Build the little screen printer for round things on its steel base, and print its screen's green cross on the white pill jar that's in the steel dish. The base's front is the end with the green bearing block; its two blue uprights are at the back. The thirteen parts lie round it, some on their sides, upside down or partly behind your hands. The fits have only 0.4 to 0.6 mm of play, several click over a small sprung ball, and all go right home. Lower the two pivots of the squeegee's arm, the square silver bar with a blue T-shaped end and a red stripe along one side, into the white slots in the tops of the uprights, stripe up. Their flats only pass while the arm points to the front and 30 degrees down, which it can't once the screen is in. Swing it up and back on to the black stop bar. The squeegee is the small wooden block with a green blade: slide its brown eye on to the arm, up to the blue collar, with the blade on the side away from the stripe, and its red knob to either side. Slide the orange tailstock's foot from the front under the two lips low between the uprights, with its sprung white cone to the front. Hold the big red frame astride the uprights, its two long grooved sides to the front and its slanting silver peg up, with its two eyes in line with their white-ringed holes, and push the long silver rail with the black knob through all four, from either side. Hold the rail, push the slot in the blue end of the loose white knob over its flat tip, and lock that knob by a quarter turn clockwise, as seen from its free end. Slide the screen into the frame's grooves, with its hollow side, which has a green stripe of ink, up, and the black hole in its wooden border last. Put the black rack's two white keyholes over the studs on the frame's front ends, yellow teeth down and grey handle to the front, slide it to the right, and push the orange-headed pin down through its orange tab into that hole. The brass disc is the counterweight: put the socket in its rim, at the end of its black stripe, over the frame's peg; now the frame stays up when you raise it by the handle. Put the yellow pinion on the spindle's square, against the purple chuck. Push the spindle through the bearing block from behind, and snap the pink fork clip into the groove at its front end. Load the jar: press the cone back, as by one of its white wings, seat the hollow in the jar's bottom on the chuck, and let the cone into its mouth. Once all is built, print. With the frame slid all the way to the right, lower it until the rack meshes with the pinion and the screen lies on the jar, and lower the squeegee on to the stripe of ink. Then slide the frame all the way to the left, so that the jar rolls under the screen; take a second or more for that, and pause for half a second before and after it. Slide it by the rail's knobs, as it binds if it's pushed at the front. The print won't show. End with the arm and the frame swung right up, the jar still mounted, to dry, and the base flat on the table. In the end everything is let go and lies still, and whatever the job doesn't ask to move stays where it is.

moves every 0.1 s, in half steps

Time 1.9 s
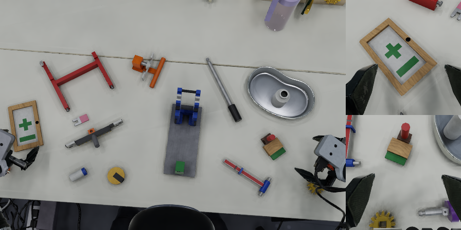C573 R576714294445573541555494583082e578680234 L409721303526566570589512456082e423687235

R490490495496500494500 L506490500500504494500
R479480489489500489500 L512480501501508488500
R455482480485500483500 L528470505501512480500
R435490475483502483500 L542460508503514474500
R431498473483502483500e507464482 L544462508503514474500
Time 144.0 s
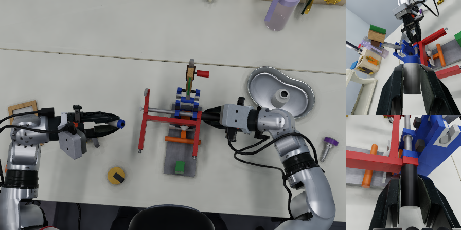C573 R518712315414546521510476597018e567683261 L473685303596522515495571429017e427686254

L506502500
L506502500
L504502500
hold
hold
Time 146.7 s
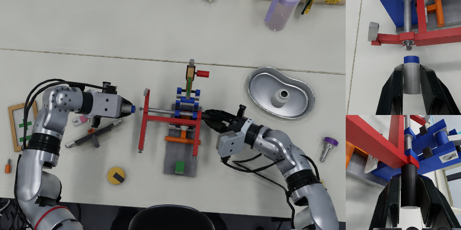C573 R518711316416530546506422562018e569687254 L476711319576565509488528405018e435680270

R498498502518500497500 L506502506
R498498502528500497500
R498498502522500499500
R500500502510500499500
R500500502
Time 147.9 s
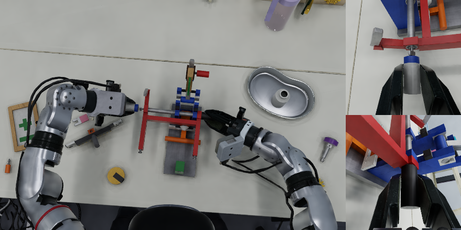C573 R518711316417525549505415552018e569688254 L477711320575565509488527405018e436680271

L504502498
L504502498
hold
L502502500
hold
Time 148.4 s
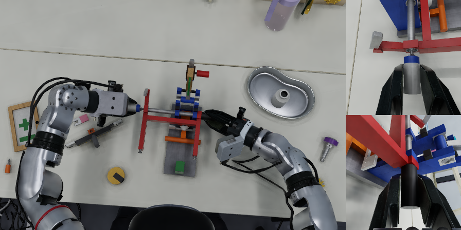C573 R518711316417525549505415552018e569688254 L478711319575566509488527404018e436680270

L500502502
hold
L500500500
L502500498
L502498496
L500496496
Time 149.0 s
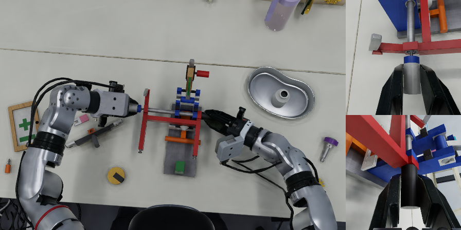C573 R518711316417525549505415552018e569688254 L479711319575566510489527404018e436680270

L498498496
L500498496
L500498500
L500500500
L504500500
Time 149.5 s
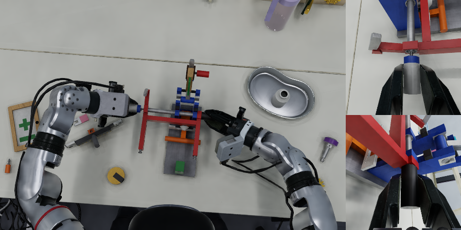C573 R518711316417525549505415552018e569688254 L479711319575566510489527404018e435680270

L508500500
L506498500e498492502
L504498500e498490502
hold
hold
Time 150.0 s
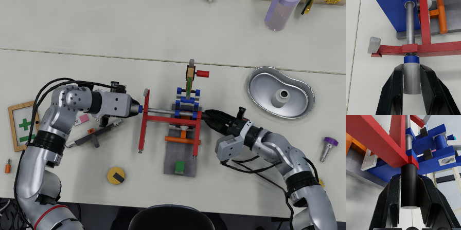C573 R518711316417525549505415552018e569688254 L479712319574566509488527404018e435679271

hold
hold
R500500500500500500490 L506498500500498498490
L510500499
R498500500 L510500499
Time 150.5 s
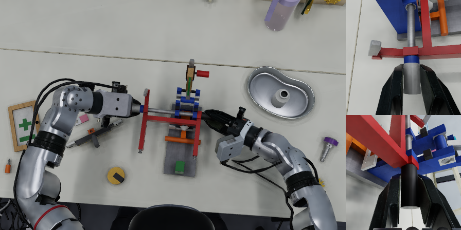C573 R518711316417525549505415552018e569688254 L480711319575566510489527404018e435679270

R496500500 L508500500
R494500500 L508500498
R494500500 L510500497
R496500498498500500490 L510500497508504498490
R496500498494500502490 L508498498516504497490
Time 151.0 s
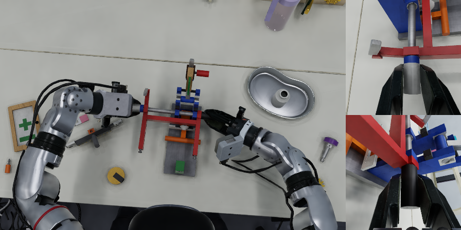C573 R518711316417526550505415552018e569688254 L480712319575565513491529405018e434679270

R496500498490500503490 L508498498528504495490
R496500498486498503490 L508498498536504496490
R496500498484498503490 L508496498540504496490
R496500498484500505490 L510496497540506496490
R496500498484500505490 L508494500542506496490
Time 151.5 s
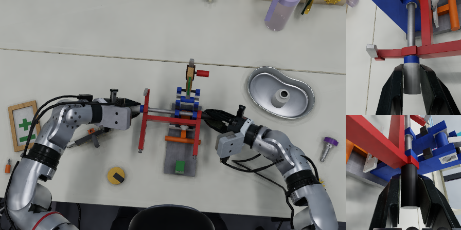C573 R518711316417529547506420560018e569688254 L480712320576558528492553415018e431681264

R496500498484500503490 L508494498542504496490
R496500498484498503490 L508496498542504496490
R496500498484498503490 L508496498540504496490
R496500498484500505490 L508494498540506496490
R496500498484500505490 L508494498542504496490
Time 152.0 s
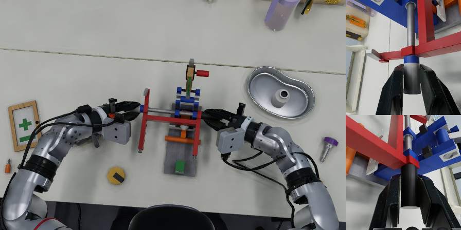C573 R518711316416534543507428569018e569687255 L480712320578545543493575434018e429684260

R496500498484500503490 L508494498542504496490
R496500498484498503490 L508496498542504496490
R496500498484498503490 L508496498540504494490
R496500498486500503490 L508494498542504494490
R496500498486500503490 L508494498542504494490
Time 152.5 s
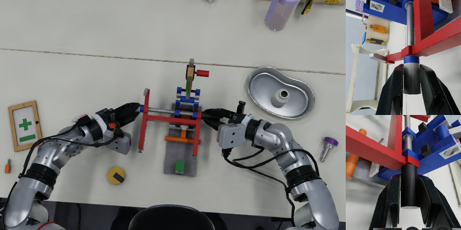C573 R518712316416537539508437577018e569686256 L480711320579528554495592460018e429687256

R496500498486500503490 L508494496540504496490
R496500498484498503490 L508496496540504496490
R496500498484498503490 L508496496540504496490
R496500498486498503490 L508496496536504496490
R496500498490498503490 L508496496530504496490
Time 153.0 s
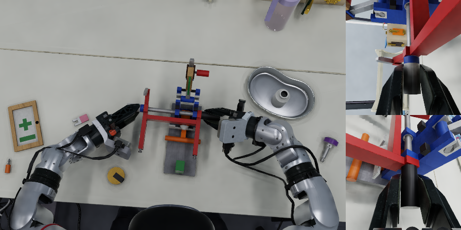C573 R518712316416541535508446584018e569685257 L480711320580510559497599487018e430690255

R498500498 L506496496518504497490
R500500498 L504496496508504498490
L504498496
L504498496
L504498498
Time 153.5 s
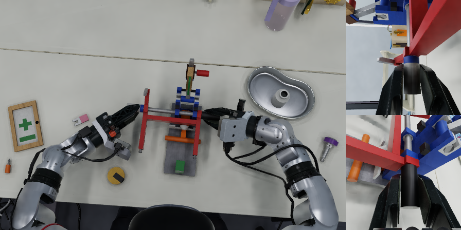C573 R518712316415541534508447584018e569685258 L480711320581507559498600492018e431691255

L504498498
L504498498
L504498498
L504498498
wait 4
R502500498 L500500498
R504500498 L498500498
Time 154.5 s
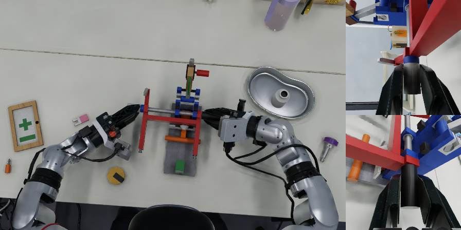C573 R518712316415541534509447585018e569685258 L481711320581506558497600492018e431691255

R504500498 L496500498
R506500498 L494500500
R506500500 L494500500
R506500500 L494500502
R506500500 L494500502
